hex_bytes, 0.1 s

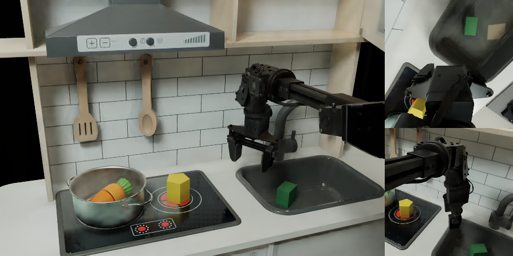R 111 322 672, 2 99 12, 82 6 -57, 51. Camera 381, 1 37 93, 100 -2 0

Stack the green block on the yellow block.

8FA874841806839811000
